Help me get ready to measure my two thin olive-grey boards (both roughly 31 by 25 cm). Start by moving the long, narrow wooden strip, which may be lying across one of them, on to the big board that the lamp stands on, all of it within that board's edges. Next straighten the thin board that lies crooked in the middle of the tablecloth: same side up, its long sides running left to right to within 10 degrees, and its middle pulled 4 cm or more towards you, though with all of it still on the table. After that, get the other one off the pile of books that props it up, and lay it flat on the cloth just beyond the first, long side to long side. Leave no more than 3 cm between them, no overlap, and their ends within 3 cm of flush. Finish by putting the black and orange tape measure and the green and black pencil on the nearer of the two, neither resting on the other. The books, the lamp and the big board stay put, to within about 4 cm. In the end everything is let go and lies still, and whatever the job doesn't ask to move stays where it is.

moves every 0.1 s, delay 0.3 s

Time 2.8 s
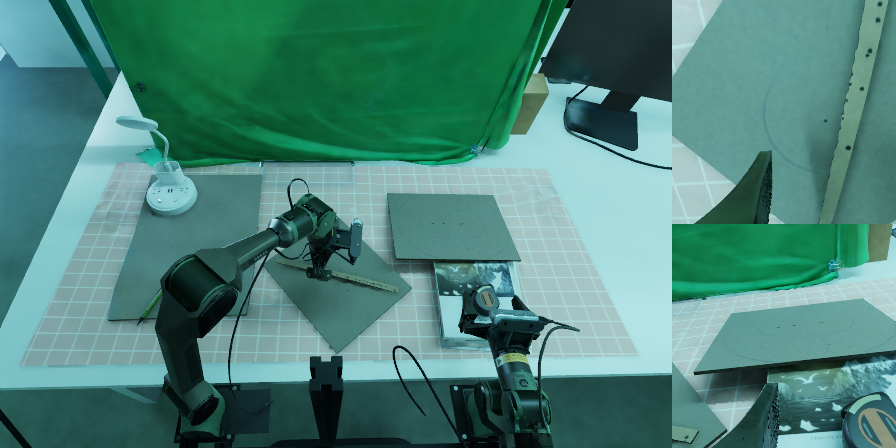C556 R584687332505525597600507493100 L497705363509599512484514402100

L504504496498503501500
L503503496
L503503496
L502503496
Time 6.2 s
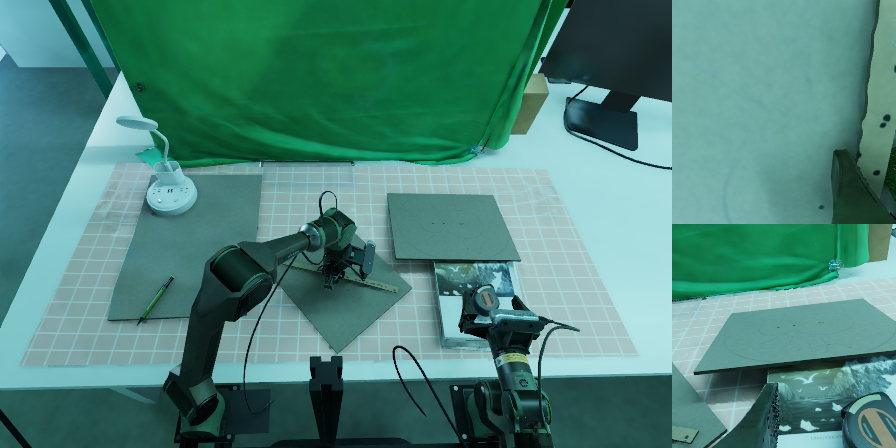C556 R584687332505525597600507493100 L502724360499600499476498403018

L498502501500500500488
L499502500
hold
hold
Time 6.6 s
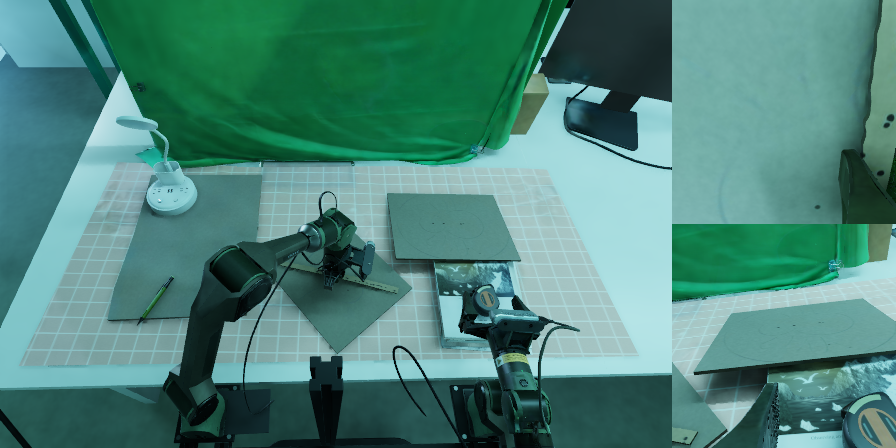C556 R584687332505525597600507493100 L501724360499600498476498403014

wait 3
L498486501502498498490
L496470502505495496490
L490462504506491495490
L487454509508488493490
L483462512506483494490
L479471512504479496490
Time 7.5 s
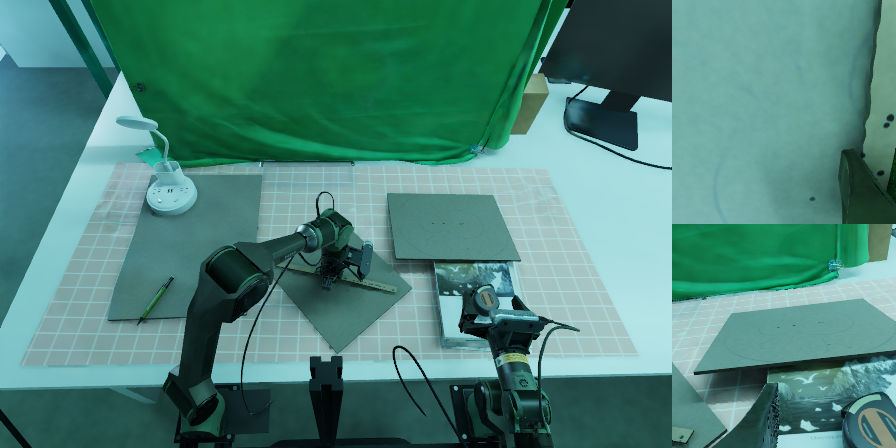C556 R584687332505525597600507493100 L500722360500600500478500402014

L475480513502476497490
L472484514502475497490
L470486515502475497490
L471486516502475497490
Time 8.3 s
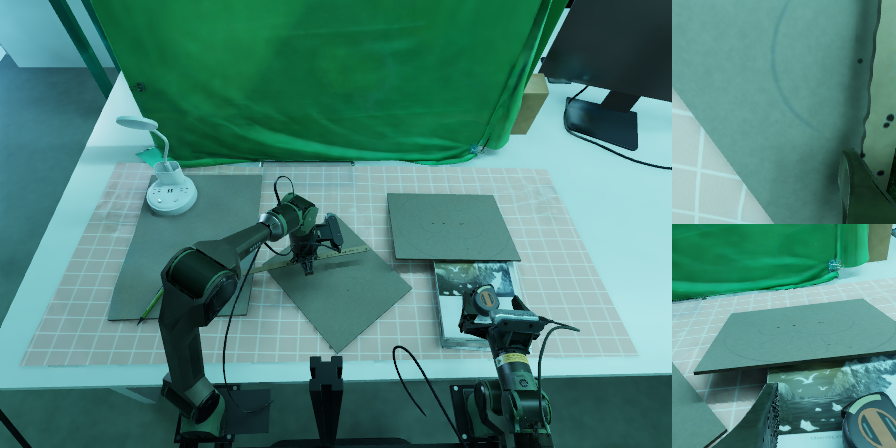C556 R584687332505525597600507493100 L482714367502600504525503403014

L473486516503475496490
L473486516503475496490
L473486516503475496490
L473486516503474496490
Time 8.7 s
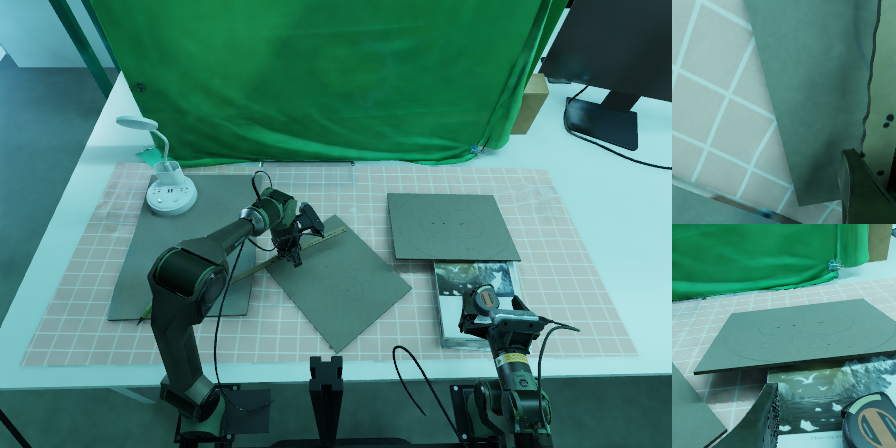C556 R584687332505525597600507493100 L471714371501600505550504413014

L473486516503474496490
L473486516503475496490
L473485517503475497490
L474485518503475497490
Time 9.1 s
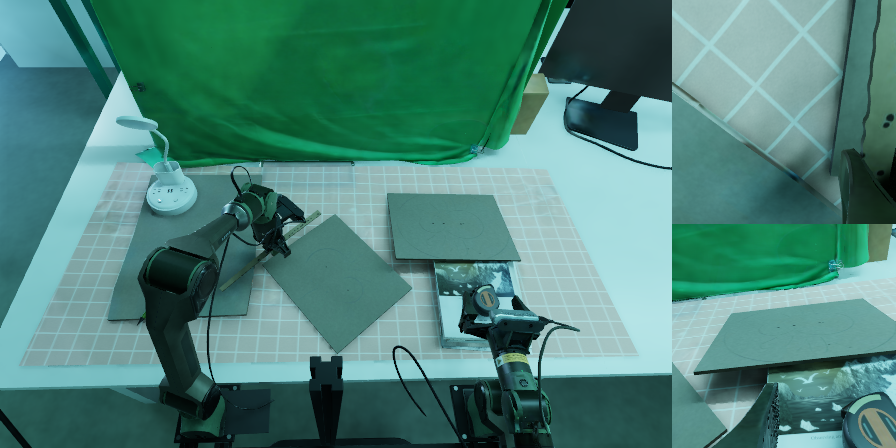C556 R584687332505525597600507493100 L460714375501600505572503430014

L473485519503474497490
L473488518502475497490
L473490516502475497490
L473490515501475497490
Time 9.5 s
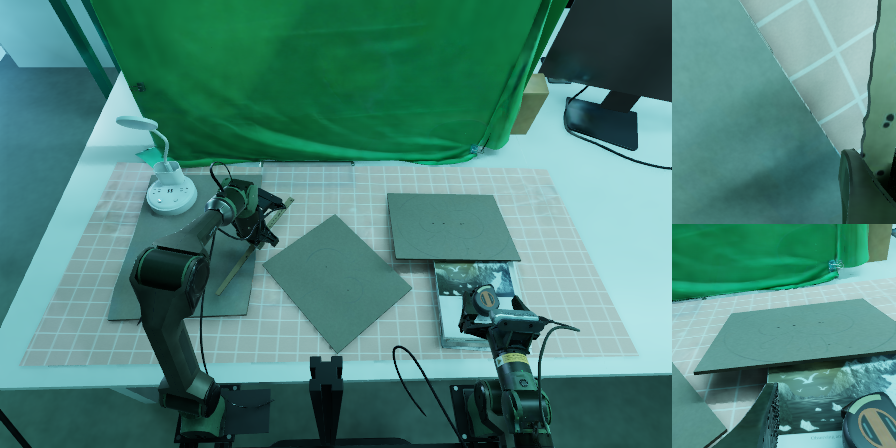C556 R584687332505525597600507493100 L450713379500600507588503452014

L475493514501475497490
L478495514501475497490
L483502511498481498490
L488506510497487498490
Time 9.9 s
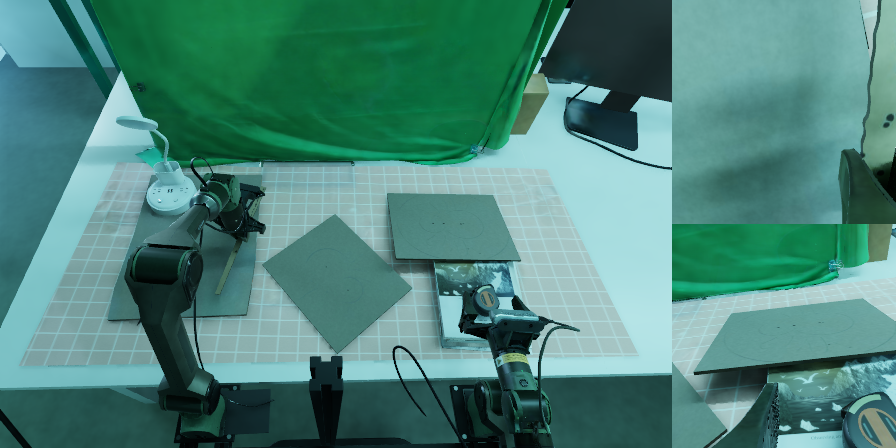C556 R584687332505525597600507493100 L440713383500600508597502478014

L492507508496492498490
L495503506497494498490
L499501505498496499490
L501499504
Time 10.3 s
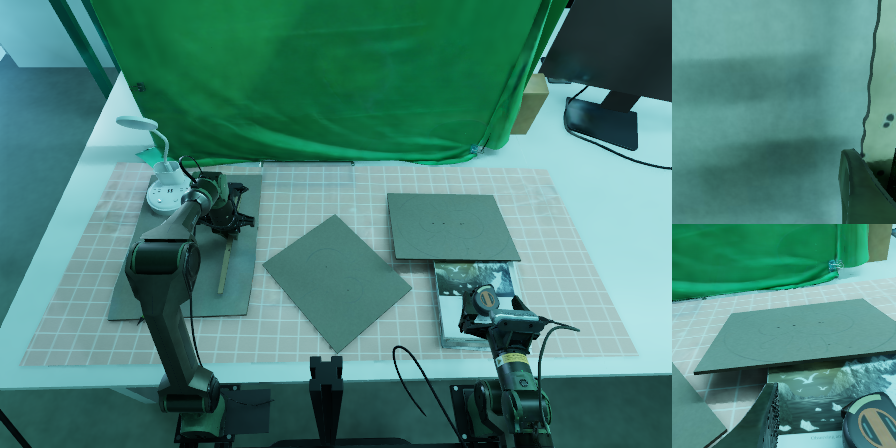C556 R584687332505525597600507493100 L433716386499600505600501497014

L503497504499498499490
L503497504
L503498505499499499490
L503498504
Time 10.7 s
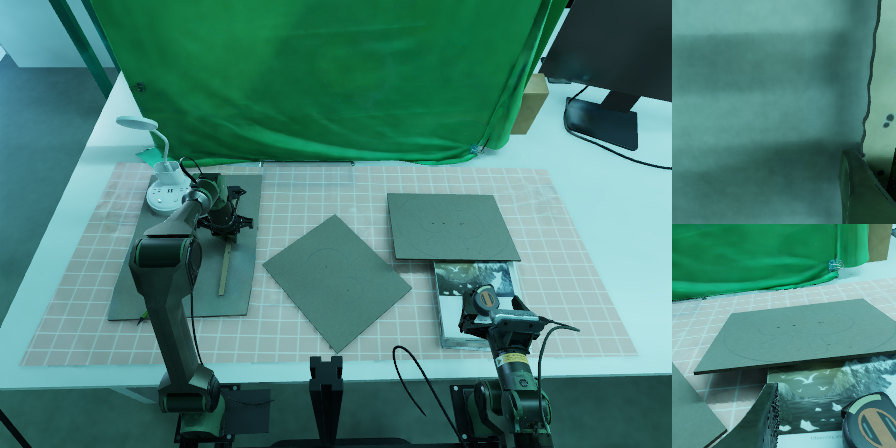C556 R584687332505525597600507493100 L431721386499600500600501501014

L503498505
L503498504
L503497504
L503497503
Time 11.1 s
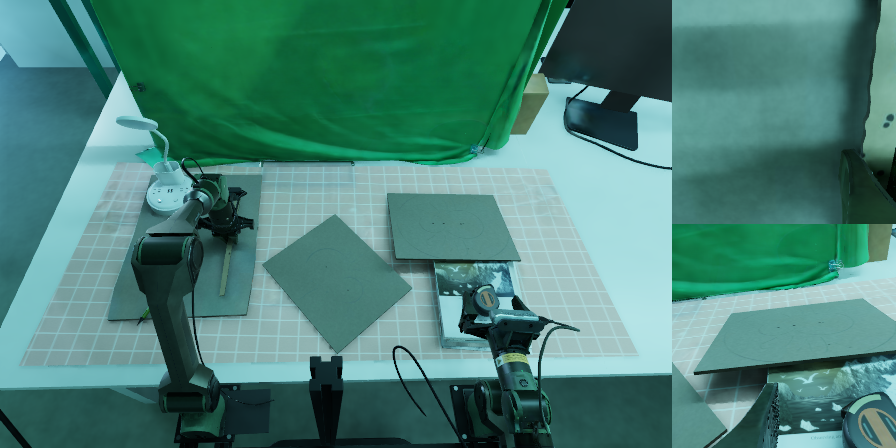C556 R584687332505525597600507493100 L431723386499600499600501501014

L503497503
L503497503
L503497503
L503497502
L502497502
L501498502
L501498501
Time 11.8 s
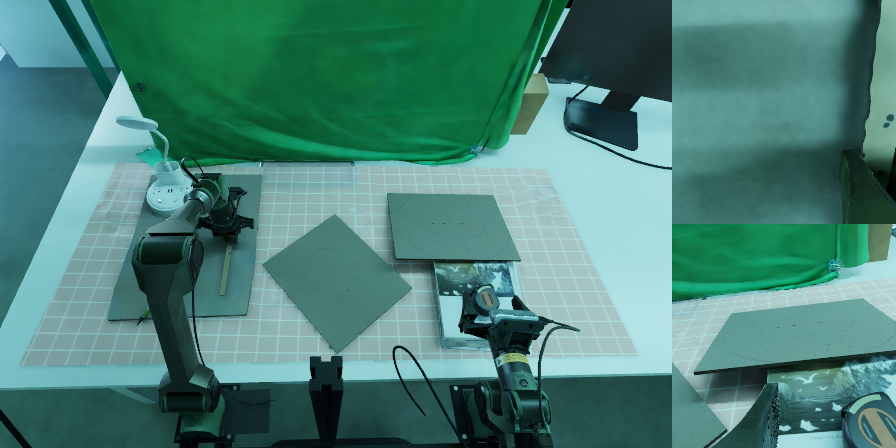C556 R584687332505525597600507493100 L431723387500600498600500501014

L501498500
L501498500
hold
hold
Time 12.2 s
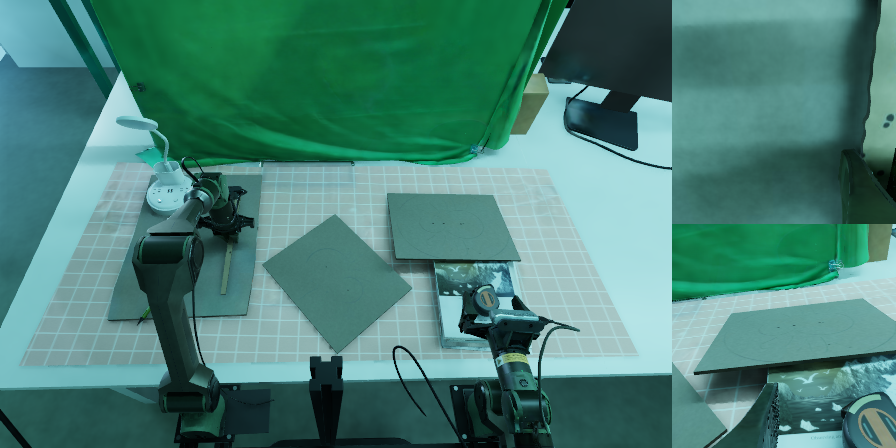C556 R584687332505525597600507493100 L432723387500600499600500502014

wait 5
R501494504492501503493 L500499500499500500526
R501488508485502505493 L500499500499500500526
R501484513480503507489 L500491500501500500519
R501484516478503507492 L500484500502500500500
R499489520477503508489 L505473502505499500500
R497492523477502508492 L510465503507499500500
R486496525478497507489 L522470506506495498496
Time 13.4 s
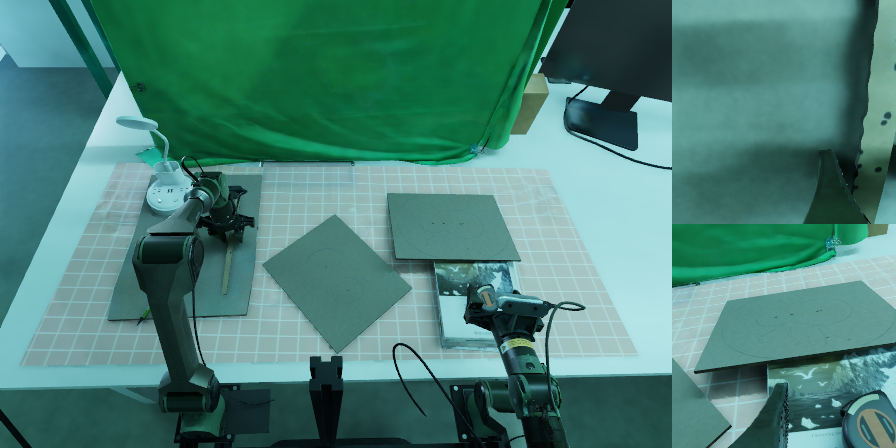C556 R584683335506540592599509490088 L432722387500600498600500502038

R476498526479493506492 L532479508505492496500
R466501523482489504489 L538490509504490495494
R461502519483487503492 L539495509503490495500
R470503513488490501500 L529497508502492496500
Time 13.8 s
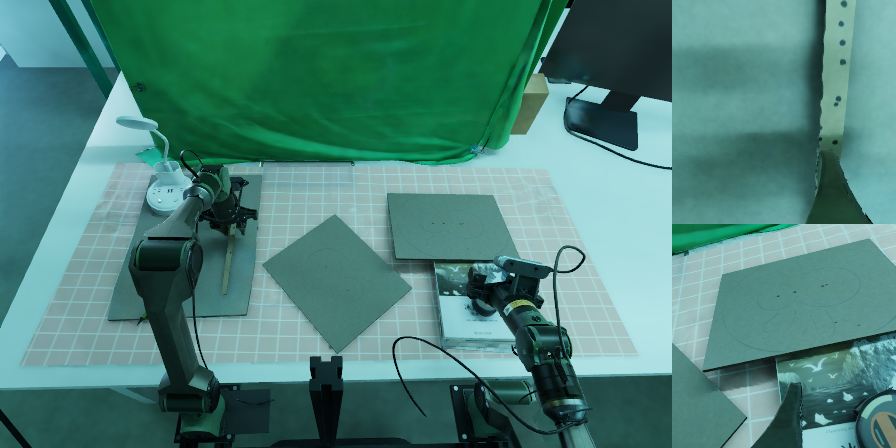C556 R581680342502562579598514487074 L436714388501600504600499505036

R469504509489489500492 L527500508502492497500
R464505508489488500493 L529502508502492497500
R465504507490489500500 L527503508502493497500
R463505504490489499492 L529503510502493496493
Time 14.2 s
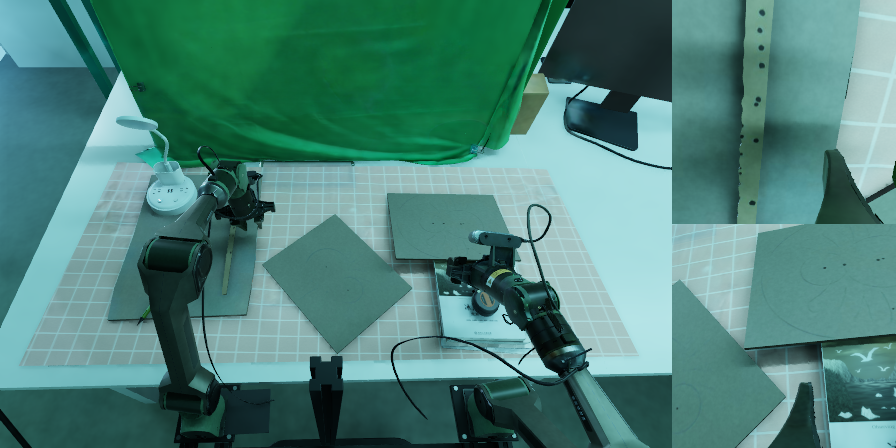C556 R570680348490574567599516498062 L448711390505600507599494514031

R460506501490488499492 L529502511503492496493
R462506500491489499500 L528502511503492496500
R462508498491488497492 L529502511503492496500
R460508495491488497493 L530502511503492496500
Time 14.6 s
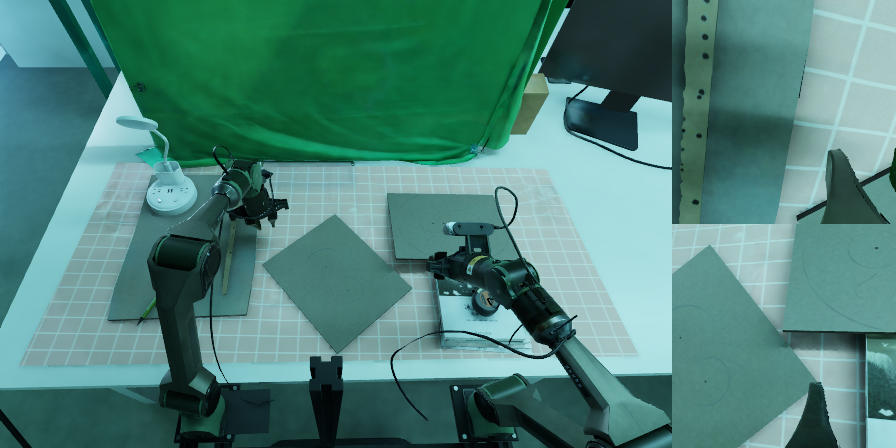C556 R558682350482581556598516509052 L457711392507599508597491522027

R460508494491488497500 L529502511503493496500
R461509491492488496492 L529502511503493496493
R461510489492488496492 L529502511504493496493
R460510487492488496500 L530502511504492496500
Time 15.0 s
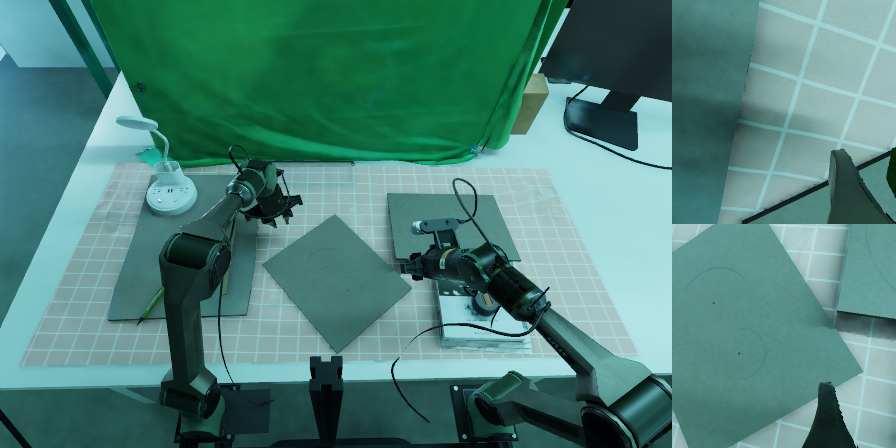C556 R546684349477586546597515520043 L465712394509599510595488529025

R461511486492488495493 L530502511503492496500
R461512483492488494493 L530502511503492496500
R462512481493488494500 L529502511503493497500
R463513479493489494492 L529502511503493497492
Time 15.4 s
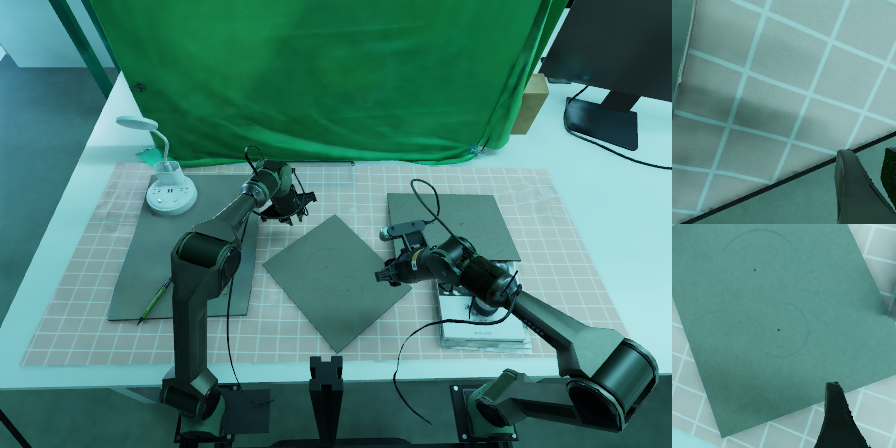C556 R531688345474591533593514535034 L476712396512598514592484537018

R465514478493489493492 L529502511504493497492
R466515478493490493500 L528502511504493497500
R467516477494490492492 L528502511504493497500
R468517475494490492492 L528502512504493497500
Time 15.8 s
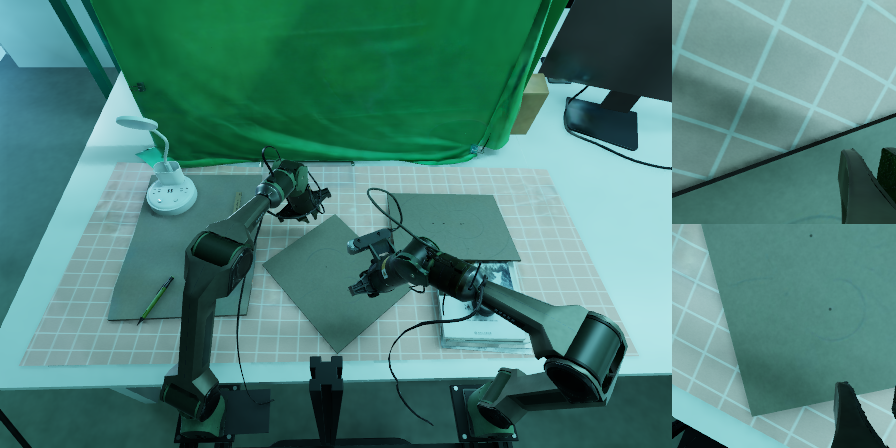C556 R518691339476594522588512546024 L486712398515598516587479544012

R469518474494490492500 L527501512504492497500
R472521475494491491494 L527502512503492498500
R473523475494492490494 L527502512503493498500
R474524474494493489500 L526502510503493498500
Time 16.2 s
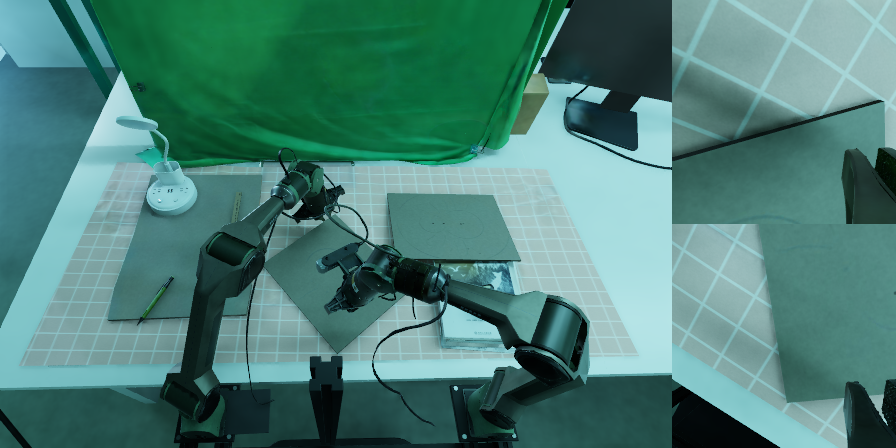C556 R506696331480597513582509556014 L495713401517597520583475550010

R477528477494495488492 L524506507502493499491
R480532481494497487493 L522510507501493499491
R483534485494498486500 L520512507501494499500
R490524490495499490500 L512510505500496500500
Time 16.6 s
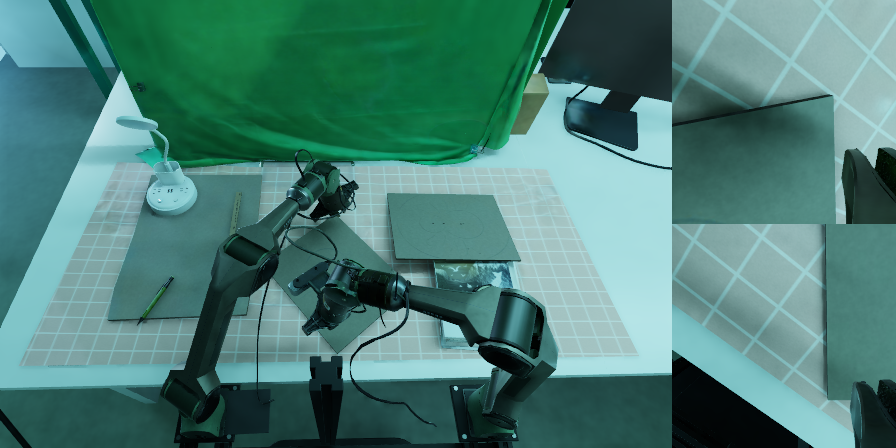C556 R496704323489599506577505563004 L505713404519595525577470556006

R496522495497500494500 L505513503
R500521498 L501514502499499503500
R501522499 L499515503499500503500
R501520499 L499514503499500503500
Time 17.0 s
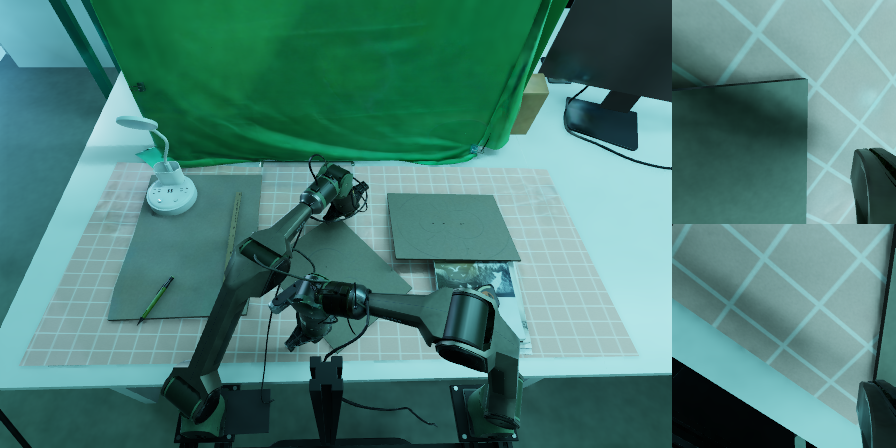C556 R491713318500600500575499566000 L512716405520595526573468560000

R501518499 L498513502499500503500
R501516500 L498513502
R501513500 L498510502
R501512499 L498509502500501502500
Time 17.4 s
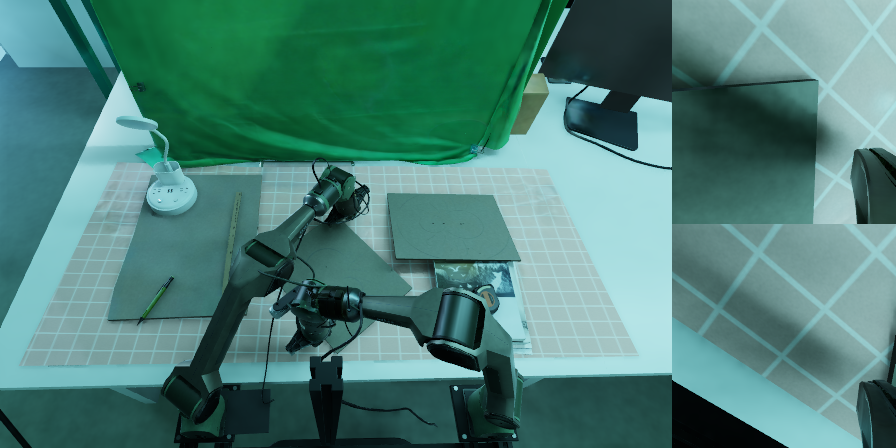C556 R491719318503600500575498566000 L513720405518595524573471562000

R501511499 L498510502
R502510499 L498509502
R502511499 L498509502500500502500
R502511499 L498511503
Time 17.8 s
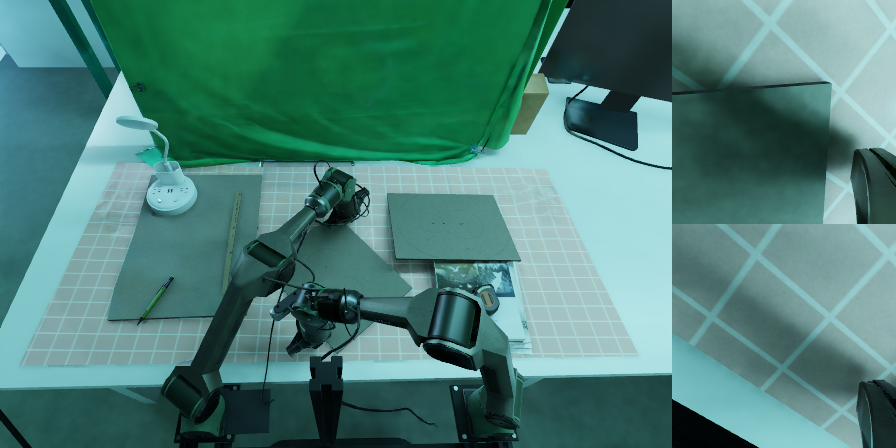C556 R491722318503600500575498566000 L513723405517596523573472562000

R502509499 L498510503
R502507499 L498506503
R502506499 L498506503
R502506499 L498506503
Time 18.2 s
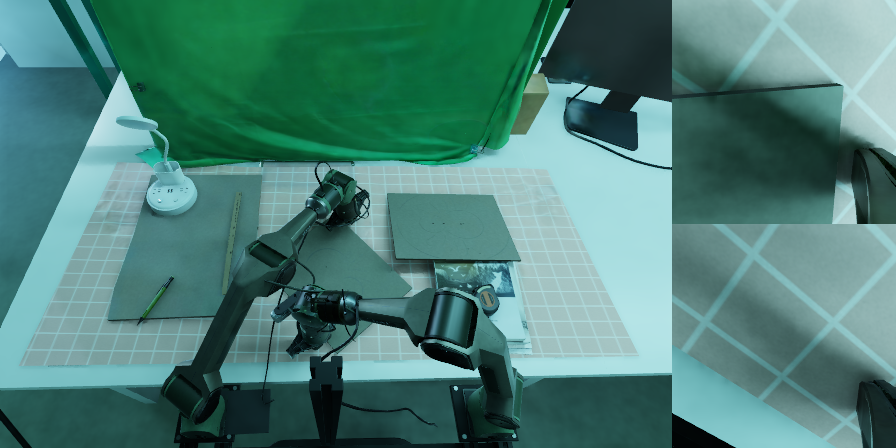C556 R491724318503600500575498566000 L513725405516596522573473563000

R502506499 L498506503
R502506499 L498506503
R501505499 L498505502
R501505499 L498505502
R501505499 L498505502
R501505499 L498505501
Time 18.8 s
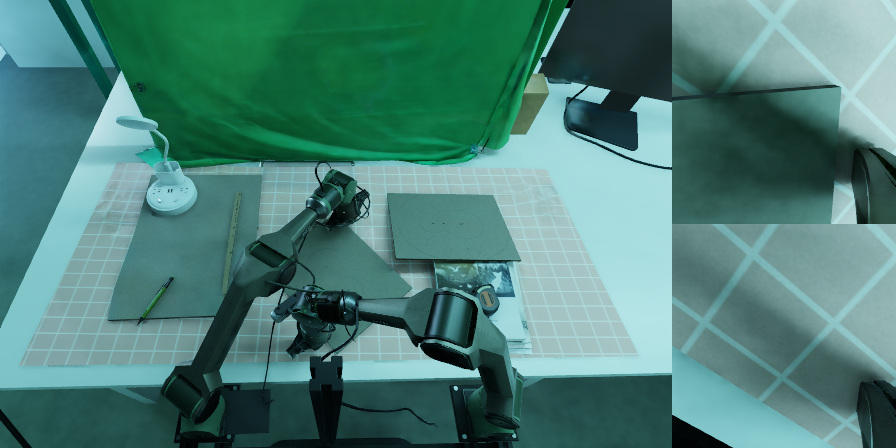C556 R491725318503600500575498566000 L513725405516596522573473562000

R501504499 L498504500
R501505499 L498504500
R501505499 L498504499
R501505499 L498504499
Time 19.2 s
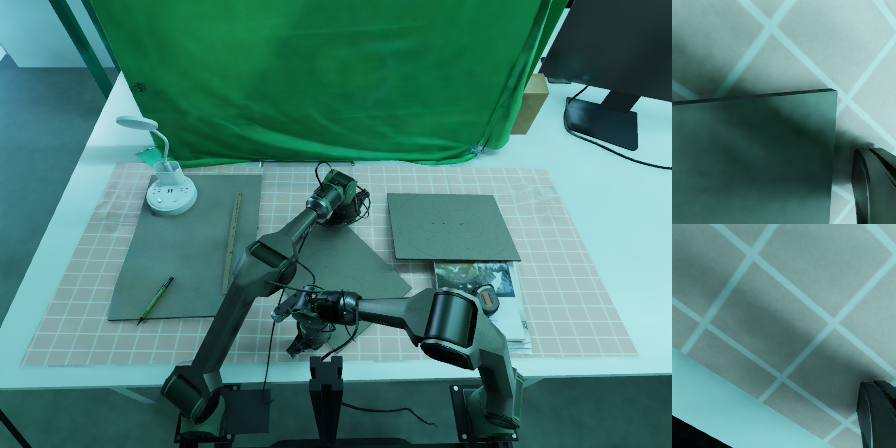C556 R491725318503600500576498566000 L513725406516596523574473562000

R501505500 L499504499
R501505500 L499503499
R501504499 L498503499
R501504499 L499503499
R501505499 L499503499
R501505499 L499503499
R501504499 L499503499
R501504499 L499503499
R501505499 L499502499
R501505499 L499502499
R501504499 L500502499
R501505499 L500502499
R504500501 L498498497
R506495503 L495494495498500501500
R509495505 L492495493497500502500
R512496508 L490496490496501503500
R515496506500497499500 L488496490496498502500
R516496502500494499500 L485496491495495502500
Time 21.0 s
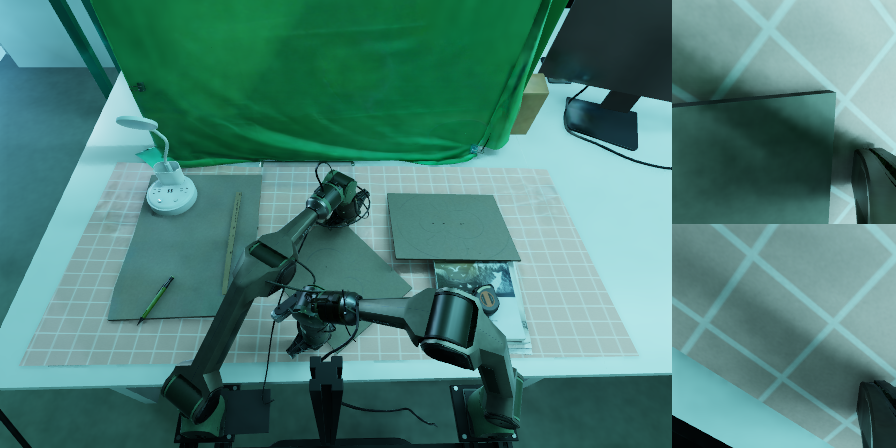C556 R491725318502600500576498565000 L513725406516596524574472562000

R518496499500491499500 L483496493495492501500
R519497497500490499500 L481496493495490501500
R520497496500489499500 L479496493494489501500
R521496496500488498500 L478496493494488501500
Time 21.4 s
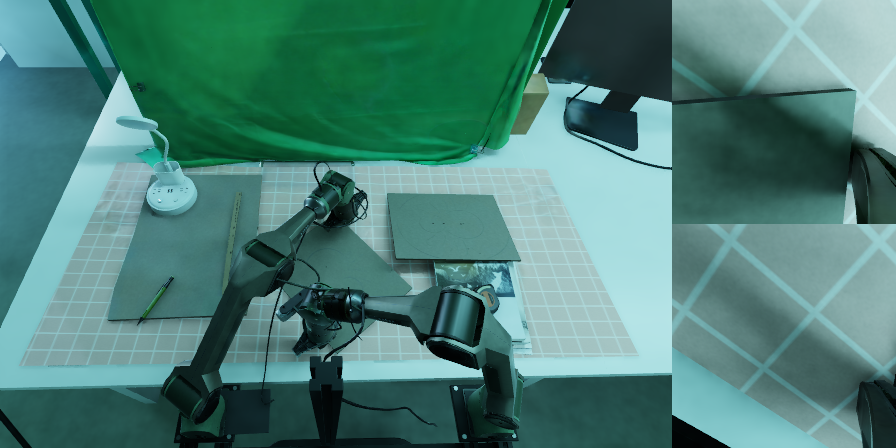C556 R494725318502600499575499566000 L511725404515596522573474563000

R524496496500487498500 L474496491493487501500
R525497496500487498500 L472496489492486502500
R525497497501486498500 L472496487492485502500
R526497498501486498500 L473496485492485502500
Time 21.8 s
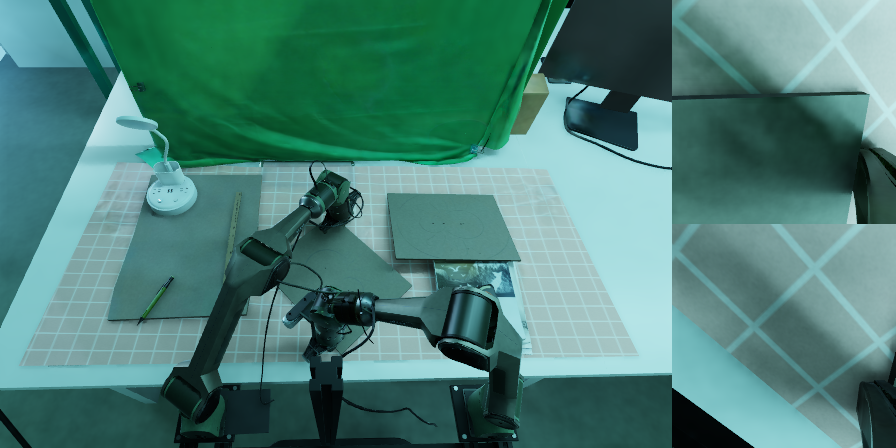C556 R498725317500600499567500574000 L507725404514597521567475570000

R527496499501485498500 L472496482491485502500
R527497500501485498500 L473496481492485502500
R527497501501485498500 L473496480492485502500
R527497502501485499500 L474496479492485502500
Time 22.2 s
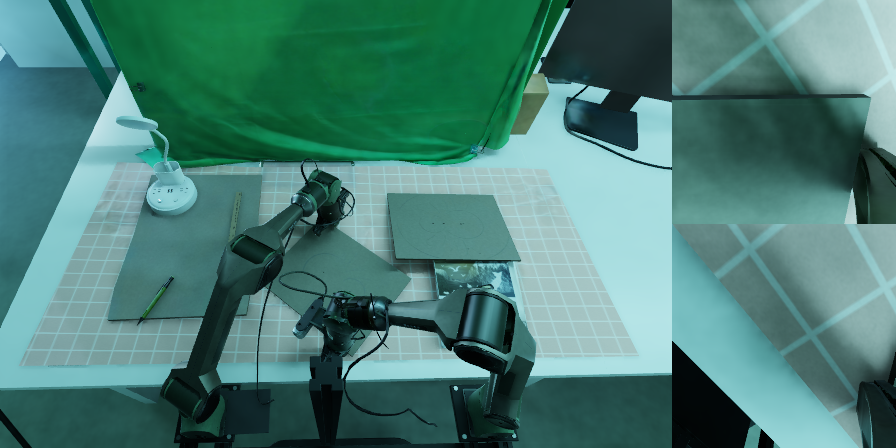C556 R505725314501600499554501584000 L500725402511598518554479582000

R527497502501484499500 L475496477491484502500
R526497502501484499500 L476496476491484502500
R525497502501485499500 L477496474491485502500
R524497503501485499500 L477496473492485503500
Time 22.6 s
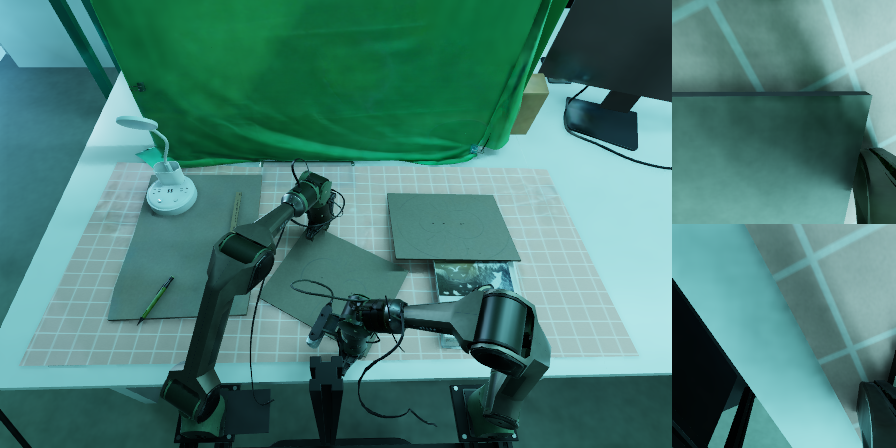C556 R512725312501600498541501591000 L493725398508599514541484590000

R523497503501485499500 L479497472492486503500
R522496504501485499500 L480497472492486502500
R521496504501486499500 L481496473492486502500
R519497504501487499500 L483495474493487502500
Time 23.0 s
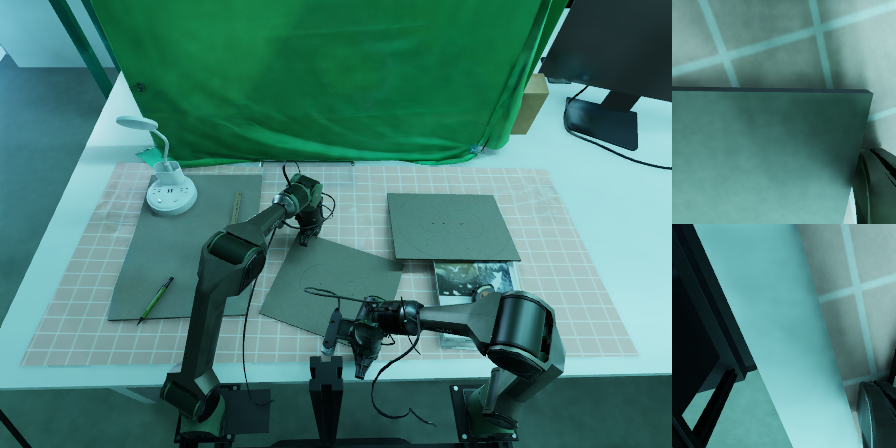C556 R519725311501600498526501597000 L486725393505599510526489596000

R514496504502491499500 L489495478494491502500
R512497504502492499500 L491495480495492502500
R511496504501493500500 L492496480495493502500
R511496505501493500500 L492495480495493501500
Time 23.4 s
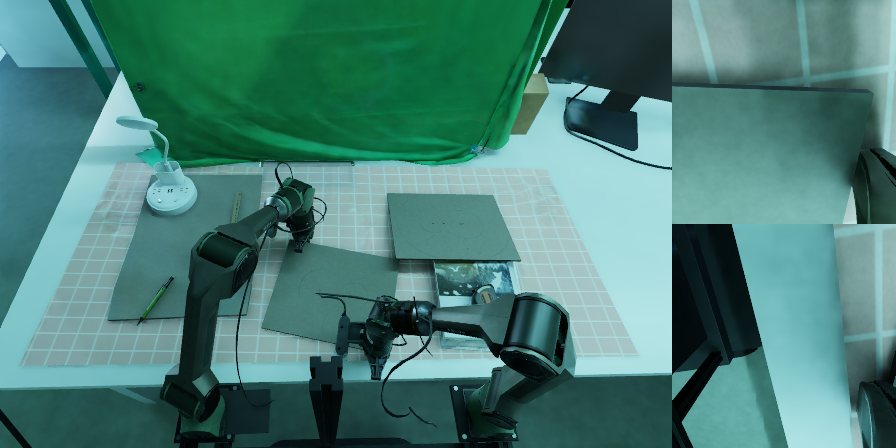C556 R525725311502600498512502599000 L480725388503600506512494599000

R509496505501494500500 L493495482495495501500
R507496504501495500500 L494495483495496501500
R507496504501495500500 L494495483495497501500
R508496504501494500500 L494495482495498501500
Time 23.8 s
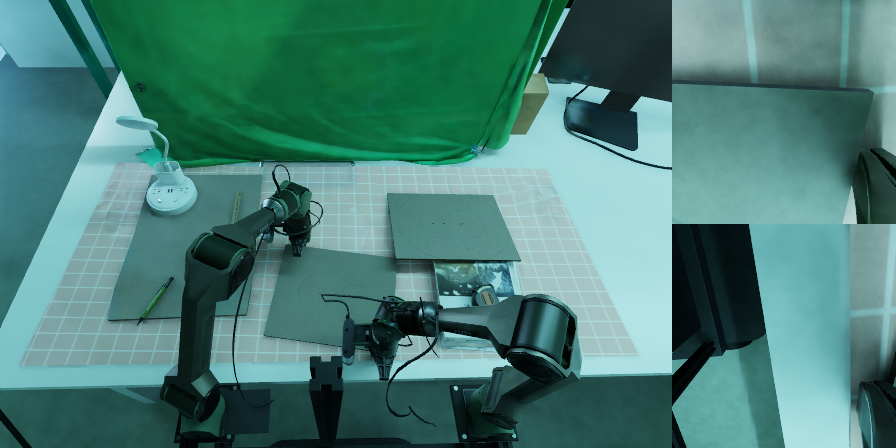C556 R528725311502600498506502600000 L478725385501600504506495600000

R507496505501495500500 L494495483495498501500
R505496504501496500500 L496495485496498501500
R503496504 L497495487496499501500
R503496504 L498495488496499501500
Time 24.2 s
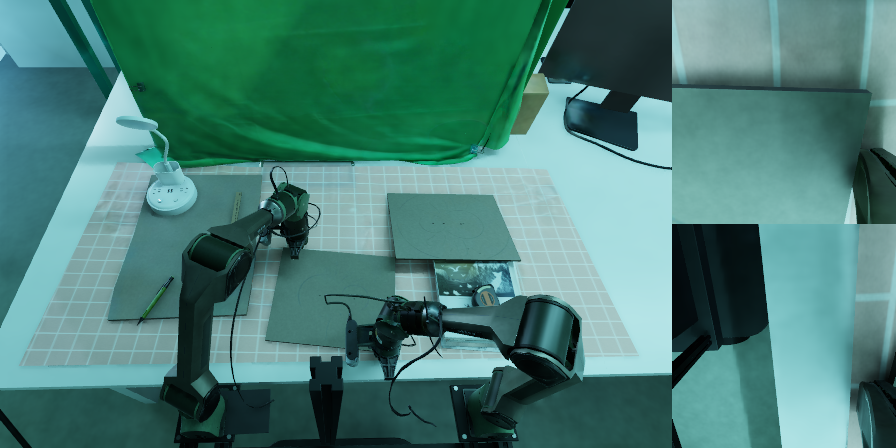C556 R529725311502600498501502600000 L477725383501600503504497600000

R503496504 L499495489496499501500
R503496504 L499495489496499501500
R502496504 L499495488496499501500
R501497503 L499495489497499501500
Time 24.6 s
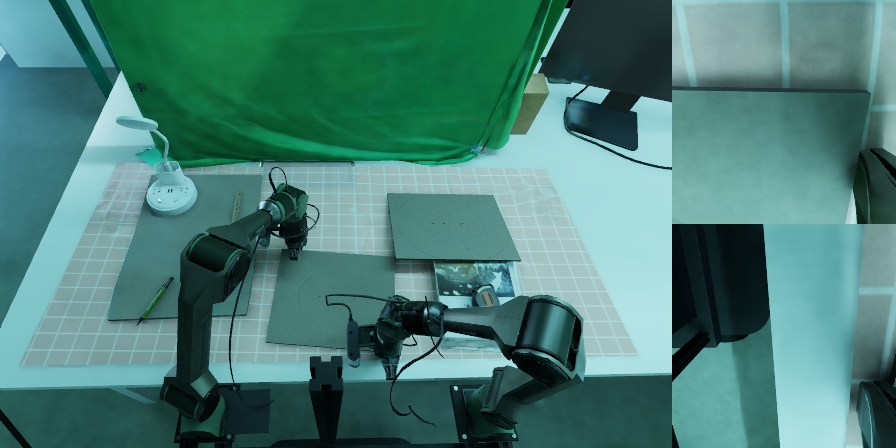C556 R530725311502600498499502600000 L476725382501600503504497600000

R499498503 L500495492
R498498502 L501496494
R498498502 L502496496
R497498501 L503497498
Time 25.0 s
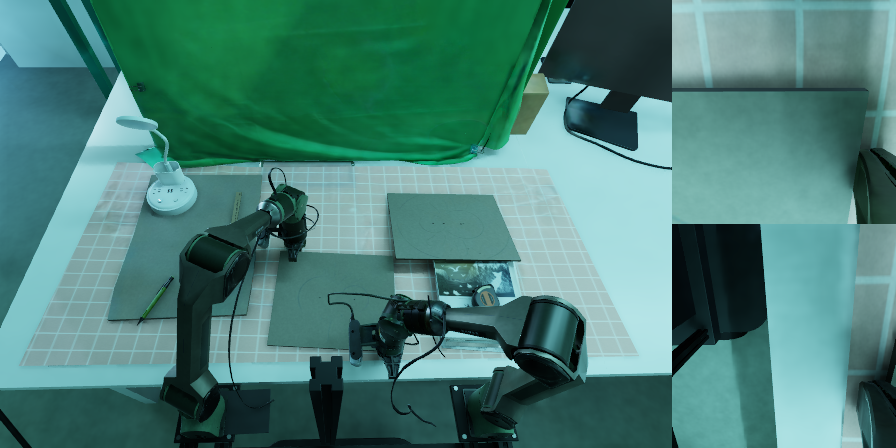C556 R531724312503600498499502600000 L475725380500600501503499600000

R497499501 L503497499
R497499501 L504497500
R497499501 L503497501
R497499501 L503497501
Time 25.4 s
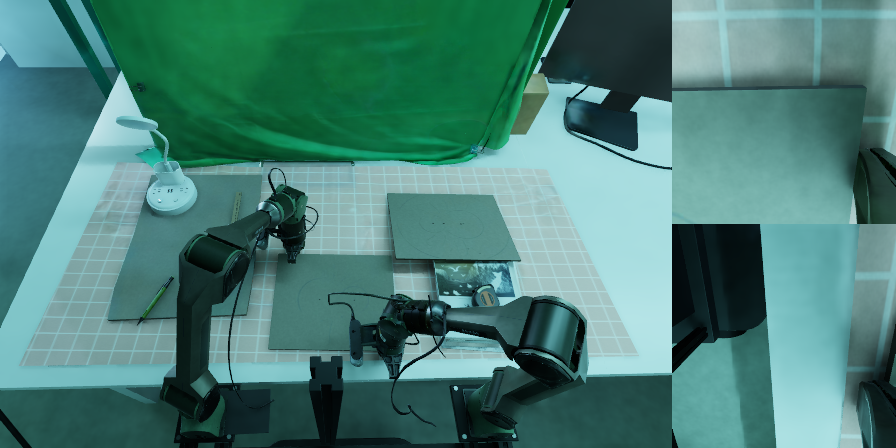C556 R531724312503600498498502600000 L475725379498600499502501600000

R497499501 L503497501
R497499501 L503498501
R498499501 L503498502
R498500501 L502498502
L502498502
L502498502
L501499502
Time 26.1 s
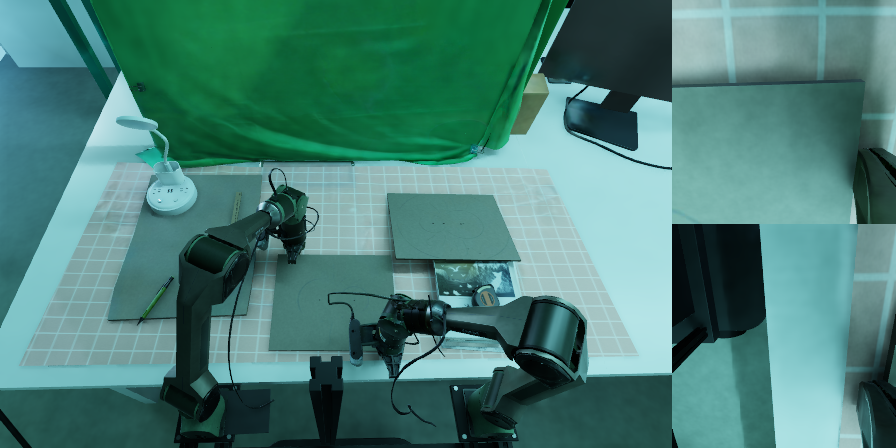C556 R531724312503600498498502600000 L475725378499600499503502600000

L501499502
L501499502
L501499502
L500499502
L500499502
L500499502
L501499502
L500499502
L500499502
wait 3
R501499494 L500498507
R501497488 L500497512
R502495485 L498496515
R506494483 L496498514
R513483488498502497514 L494491509500500501500
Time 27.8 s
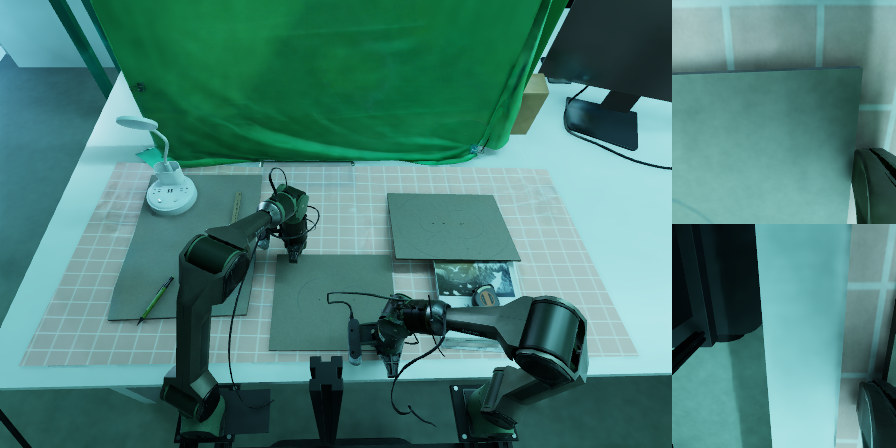C556 R530724313502600499498501600000 L476724378499600499502501600000

R518472494498503496505 L494484506501500500500
R528470503497506497500 L501481505504503499514
R536473511496509497500 L508478506507506498507
R537480513495509498506 L511479506509507498500
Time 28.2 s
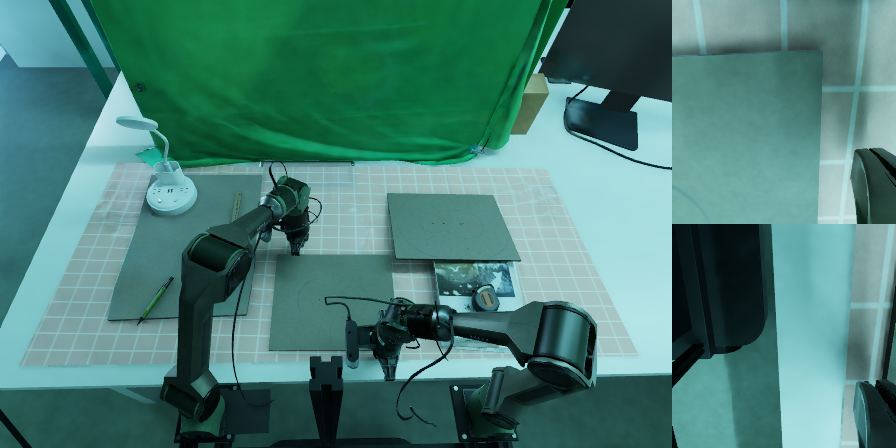C556 R527719311496600502498498600005 L477721382501600500503500600000

R537486513494513500508 L516484507509509499500
R537490513494516503508 L518487508510510499500
R539494515494519504508 L519491510510512500506
R541498514493518504505 L518491511511514500506
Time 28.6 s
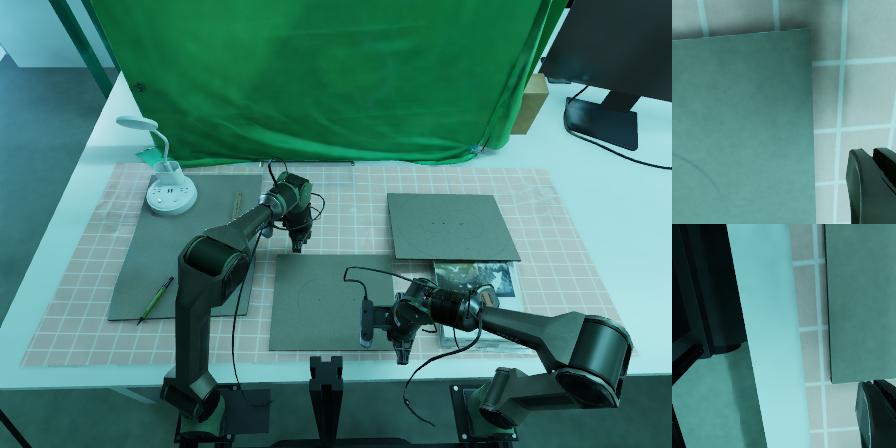C556 R534711317495600503507497600001 L480715382503600503507497600005

R533502506492513503500 L512493512509512500500
R531502505492513504505 L513493512509512500505
R532502506492514505505 L515493512510513500505
R527502503492512504500 L513494512509511500500
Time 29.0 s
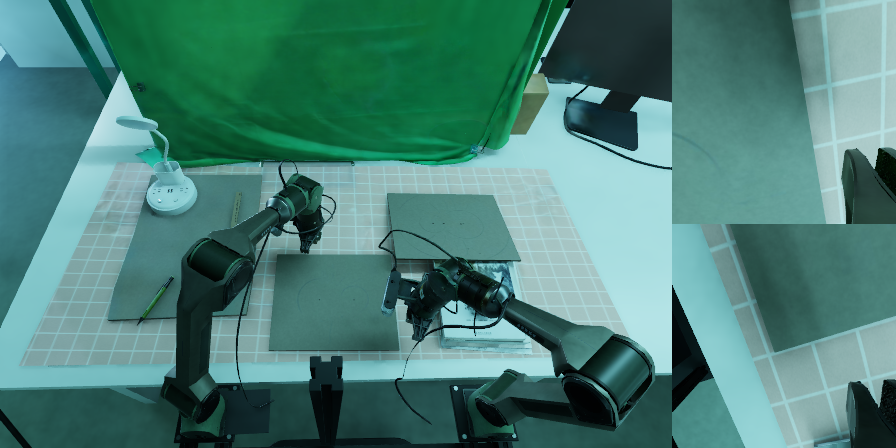C556 R545706328487599505529498596012 L488712381506599509520490597010

R526502505492513505505 L516494512509512500505
R527501508492514506505 L518493513510513500505
R522502506492512506500 L515495512509512501500
R522502507492513507505 L517497511509513501505
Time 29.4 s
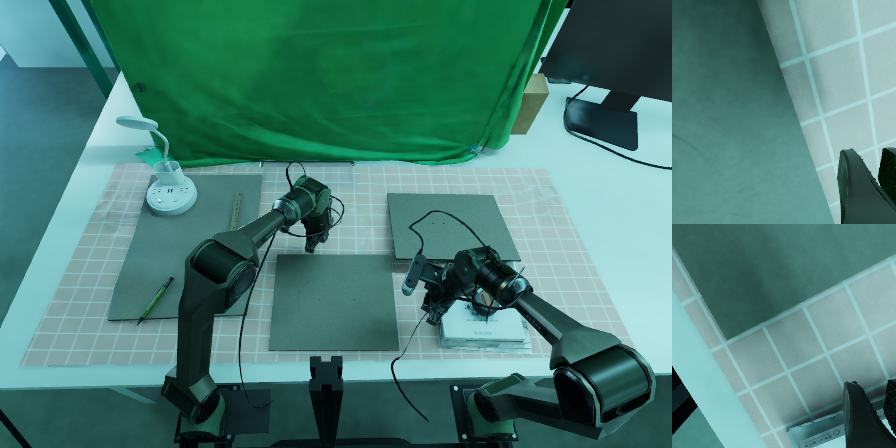C556 R555706335483598507544502590017 L493711382508599514532484593016

R524502509492514508500 L519499512509514501505
R519502506492512508500 L516500512508512501500
R519501508492512509500 L517500512508512501505
R520501511492514510500 L519499512509513501505
